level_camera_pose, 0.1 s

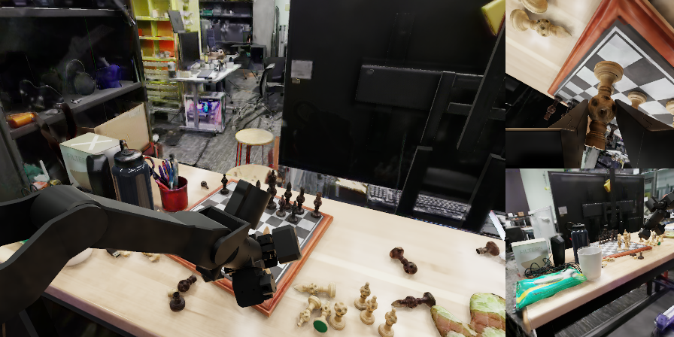R 31 441 441, 35 72 60, -91 41 5, 21. Camera 537, 2 47 88, 100 -3 0
R508610360535572560409541505021

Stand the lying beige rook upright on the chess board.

R509613360532574559405525520015
